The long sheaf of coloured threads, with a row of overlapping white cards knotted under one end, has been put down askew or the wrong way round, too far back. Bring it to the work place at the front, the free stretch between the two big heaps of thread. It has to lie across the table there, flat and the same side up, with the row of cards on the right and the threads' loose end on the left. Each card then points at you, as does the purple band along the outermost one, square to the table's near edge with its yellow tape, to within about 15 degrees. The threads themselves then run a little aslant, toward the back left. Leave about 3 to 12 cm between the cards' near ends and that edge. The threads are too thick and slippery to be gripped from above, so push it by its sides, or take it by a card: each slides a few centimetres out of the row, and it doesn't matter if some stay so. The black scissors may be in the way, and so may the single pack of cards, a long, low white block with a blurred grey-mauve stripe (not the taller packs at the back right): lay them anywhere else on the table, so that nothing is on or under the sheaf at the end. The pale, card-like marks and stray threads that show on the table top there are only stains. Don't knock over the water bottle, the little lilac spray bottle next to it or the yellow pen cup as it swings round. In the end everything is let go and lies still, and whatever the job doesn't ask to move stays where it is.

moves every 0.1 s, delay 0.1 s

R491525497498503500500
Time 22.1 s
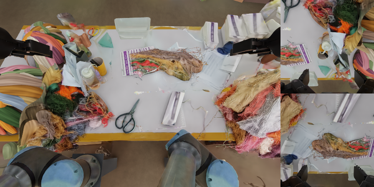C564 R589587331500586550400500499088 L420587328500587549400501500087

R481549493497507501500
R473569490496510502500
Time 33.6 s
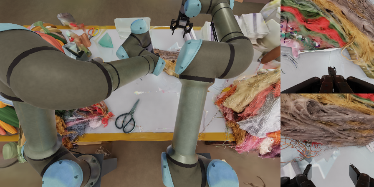C564 R572673448500600500404500528066 L525679385528596505592472528000

R503561498500501500460 L526541507499499504500
R502554499500501500460 L522537506
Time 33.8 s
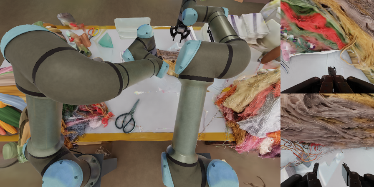C564 R573684448500600501404500529043 L530687387526597504592474529000

R501543499499501500461 L514531504
R500535499499500500476 L511528504
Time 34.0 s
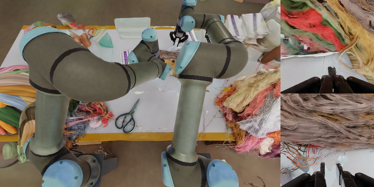C564 R574693448500600501404500529017 L533694388524597504592476529000

R498527495499500500491 L507522506
R496523492 L505519508
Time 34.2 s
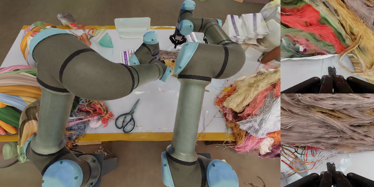C564 R574698448500600500404500529001 L535698389524597504592476529000

R495515486 L501511512
R494506485 L497506514
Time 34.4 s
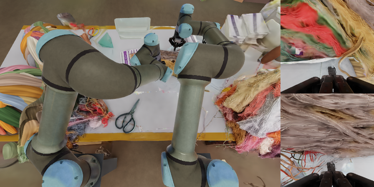C564 R573702446500600500404500530000 L536701390524597504593476529000

R489500484 L491502504
R485500485 L487502492
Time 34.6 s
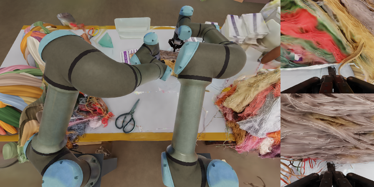C564 R572703443500600500404500530000 L535702393524597504593476529000

R478501479 L481502478
R476501474 L479499474
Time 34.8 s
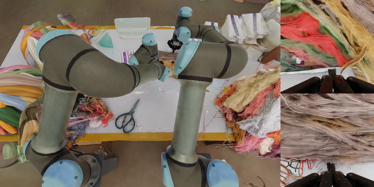C564 R570703440501600500404501530000 L532702391524597504593476529000

R477501464 L479500465500500502500
R480500460 L483499461500500503500
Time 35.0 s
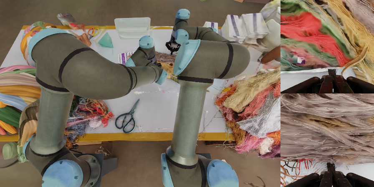C564 R566703435501600500404501530000 L528702385524597504593476529000

R487501455 L489500457499501506500
R492501455500501500500 L492500457499502507500
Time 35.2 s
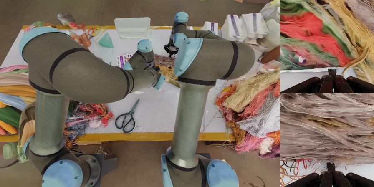C564 R563703427501600500404501530000 L525702378521598504593479529000

R498501454500503500500 L494500458499503508500
R500500453500504500500 L494500459499504507500
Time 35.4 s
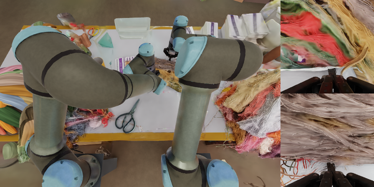C564 R562703419501600500405501530000 L524703370517599503595483528000

R502501453500506500500 L493500461499506507500
R501501453500506500500 L492501462499507507500
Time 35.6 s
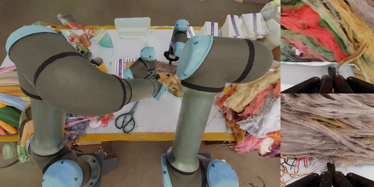C564 R562703411501600500406500533000 L523703363513599502596488526000

R502501454500508500500 L489501465499508507500
R502501454500509500500 L488501468499509506500
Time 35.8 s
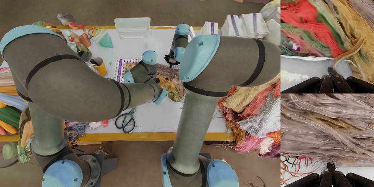C564 R562703402501600500407500537000 L521703356508600501597492521000

R503501454500512500500 L485500473500512506500
R502501454500514501500 L484500476500514506500
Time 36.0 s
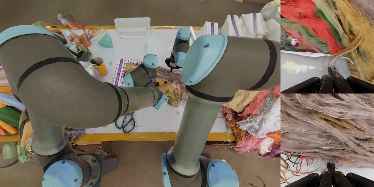C564 R563703394501600500410500543000 L518703351504600500599496515000

R503501456500517501500 L482500483501517504500
R504501458500518500500 L482500488500518502500
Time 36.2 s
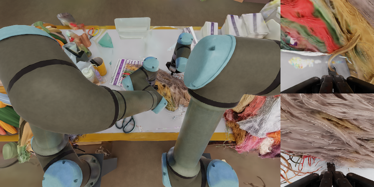C564 R563703386500600500414500551000 L515703347501600500600499506000

R504501461500520500500 L482500498500521500500
R505500463500522500500 L482500505500522500500
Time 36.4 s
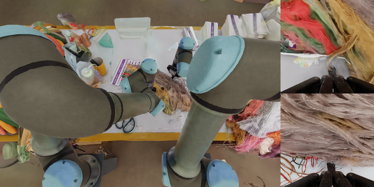C564 R564703378500600500421500561000 L512703345500600500600500494000

R504500468500523500500 L484500513500523500500
R504501471499523500500 L486500517500522500500
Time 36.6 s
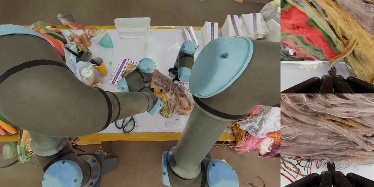C564 R565703372500600501430500571000 L509703346500600500598500480000

R503501475500522500500 L490499521500522500500
R503501477500522500500 L492501522500522500500
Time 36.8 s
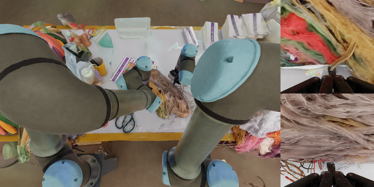C564 R566703367500600500441500581000 L506703349500600500594500466000

R501501479500521500500 L496501524500521500500
R501501480500520500500 L498501525500520500500
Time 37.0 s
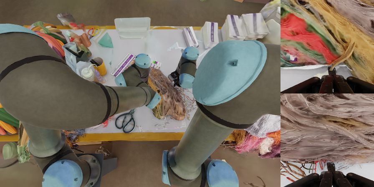C564 R566703363500600500453500588000 L505703353500600500589500454000

R501501481500520500500 L501501525500520500500
R501500482500520500500 L503501525500520500500
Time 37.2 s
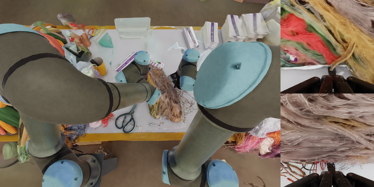C564 R566703359501600500464500593000 L505703358500600500582500443000

R501500483500520501500 L506501525500520500500
R501501483500519501500 L507501525500519500500
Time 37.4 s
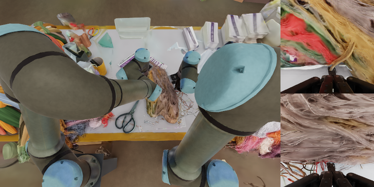C564 R567703356501600500476500597000 L505703362500600500574500433000

R502501484500519500500 L511501524500519500500
R502501485500518500500 L513501523500518500500
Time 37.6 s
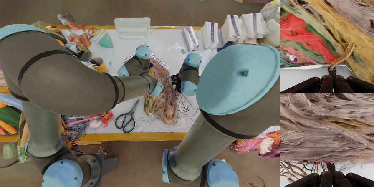C564 R567703353500600500488500599000 L507703367500600500565500424000

R503500487500516500500 L515501520500516500500
R503500489500514500500 L515501517500514500500
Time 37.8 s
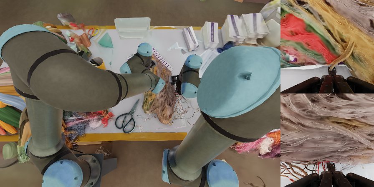C564 R567703350500600500500500600000 L509703371500600500556500417000

R504500492500511500500 L513502513499511501500
R504501494500508500500 L512501510499509501500
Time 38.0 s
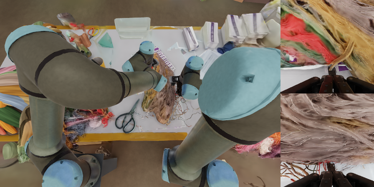C564 R568703349500600500508500600000 L512703374500600500549500413000

R503501497500504500500 L508501505500505500500
L504501502
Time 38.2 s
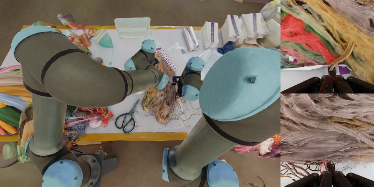C564 R569703348500600500513500599000 L514703376500600499545500411000

L501502500
hold
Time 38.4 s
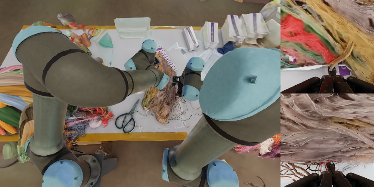C564 R569703348500600500514500599000 L514703376500600500544500410000

hold
R504493499500500500540 L494487496
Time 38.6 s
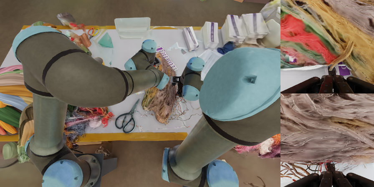C564 R569703348500600500514500599000 L514703376500600500544500410000

R508486499500500500540 L488473494
R510477498500500500540 L488449493
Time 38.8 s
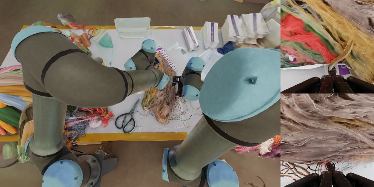C564 R570702347500600500514500599006 L513701375500600500544500410000

R508474499500500500540 L493437497
R505467499500500500540 L489446475500494500500
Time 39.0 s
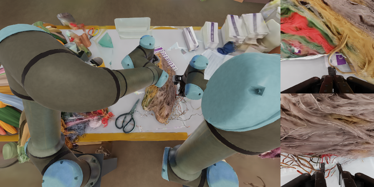C564 R571698347500600500514500599030 L511692374500600500544500410000

R503463499500501500540 L481464452500488500500
R500464491500502500540 L473488430500483500500
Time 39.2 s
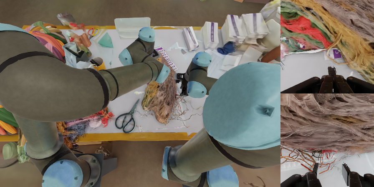C564 R572692346500600500514500599054 L509682369500600500547500412000

R498468485500504500528 L473496429500483500500
R495472477500505500516 L472502427500483500500
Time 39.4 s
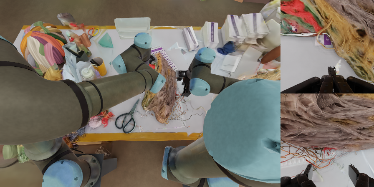C564 R572685345500600500515500599077 L504680357500600499556500417000

R494473474500506500500 L473501427500483500500
R493476470500507500500 L473501427500483500500
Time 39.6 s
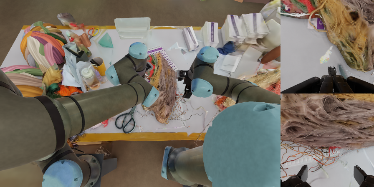C564 R571680341500600500518500598087 L499681343499600499565500424000

R493479469500508501500 L473502427500483500500
R492481467500508501500 L472502427500483500500
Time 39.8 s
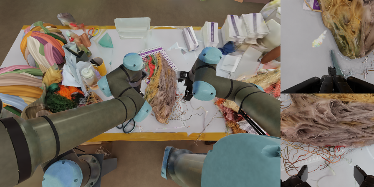C564 R570676335500600500523500597087 L494681330499600499573500431000

R492481467500507500500 L472502427501482500500
R492481467500507500500 L472502427501482500500
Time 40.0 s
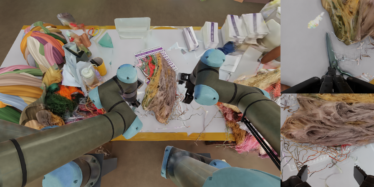C564 R568672329500600500528500596087 L489682316499600499580500440000

R492481467499507500500 L472503427500482500500
R494488479500505500500 L482502454500489500500
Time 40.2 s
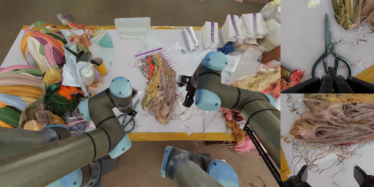C564 R567668323500600500532500595087 L484682303499600500586500449000

R497494491 L493501480500496500500
hold
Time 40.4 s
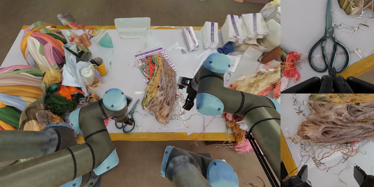C564 R566666320500600500535500594087 L481682295499600499590500455000

hold
hold
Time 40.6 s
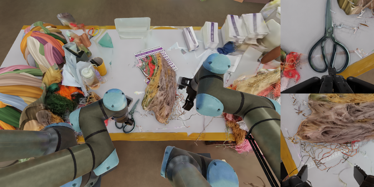C564 R566666319500600500535500594087 L481682295499600499589500455000

hold
L499512500500499499540
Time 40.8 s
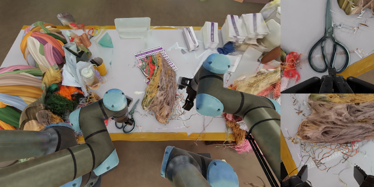C564 R566666319500600500535500594087 L481682295499600499589500455000

L498524500500499499540
L497533500500498500540
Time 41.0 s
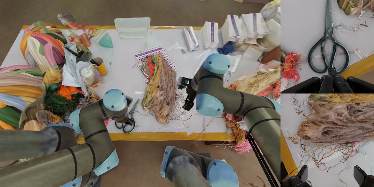C564 R566666319500600500535500594087 L481685295500600500589500455007

L498533500500498500539
L499528500500498500526
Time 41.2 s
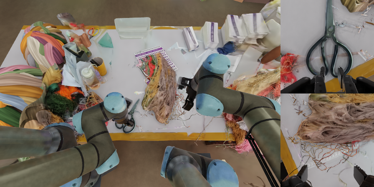C564 R566666319500600500535500594087 L480691295500600500590500456034

L499524500500499500513
L499517500
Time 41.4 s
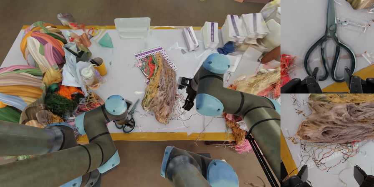C564 R566666319500600500535500594087 L480696295500600500590500457053

L499515499
L499513499
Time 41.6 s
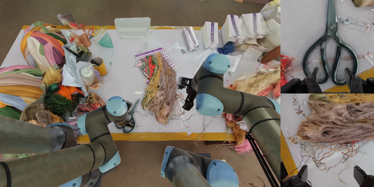C564 R566666319500600500535500594087 L480699295500600500590500457053

L499514500
L499509500
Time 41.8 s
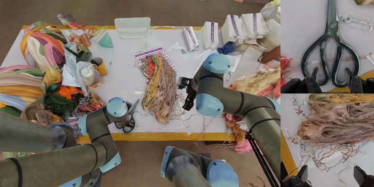C564 R566666319500600500535500594087 L480701295500600500590500457053

L500504500
hold
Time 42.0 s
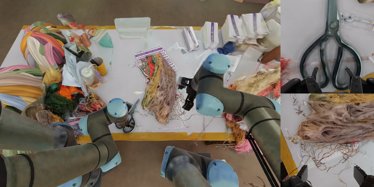C564 R566666319500600500535500594087 L480703295500600500590500457053

hold
hold
L500501500
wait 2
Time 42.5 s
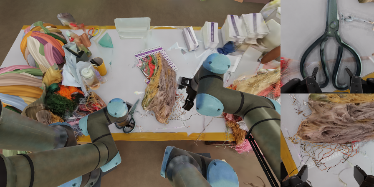C564 R566666319500600500535500594087 L480703295500600500590500457053

L499501500
hold
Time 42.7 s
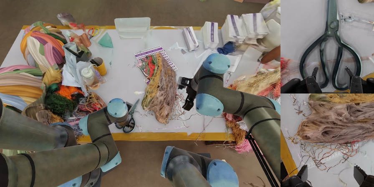C564 R566666319500600500535500594087 L480703295500600500590500457053

L500502500
hold
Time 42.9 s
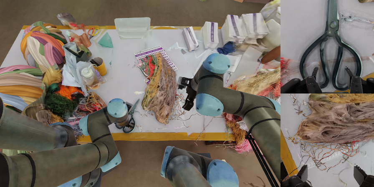C564 R566666319500600500535500594087 L480703295500600500590500457053

L500502500
hold
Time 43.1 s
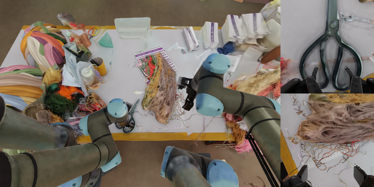C564 R566666319500600500535500594087 L480703295500600500590500457053

hold
L500501500
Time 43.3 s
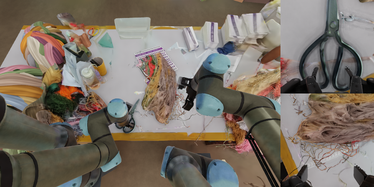C564 R566666319500600500535500594087 L480704295500600500590500457053

L500502500
L500502500
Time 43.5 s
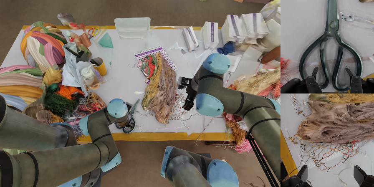C564 R566666319500600500535500594087 L480704295500600500590500457053

hold
L500501500
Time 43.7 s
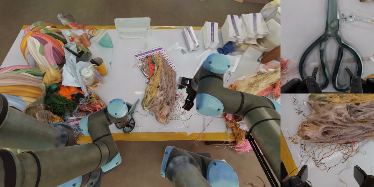C564 R566666319500600500535500594087 L480704295500600500590500457053

hold
L500502500
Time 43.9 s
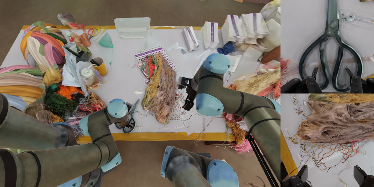C564 R566666319500600500535500594087 L480704295500600500590500457053

hold
hold
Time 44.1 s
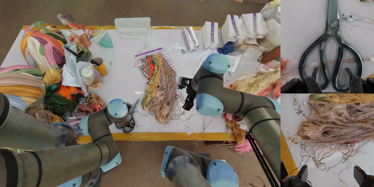C564 R566666319500600500535500594087 L480704295500600500590500457053

L500501500
hold
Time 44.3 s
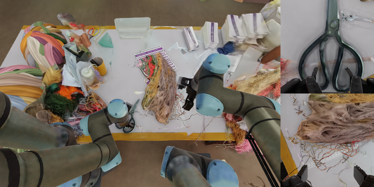C564 R566666319500600500535500594087 L480705295500600500590500457053

L500502500500501500500
hold
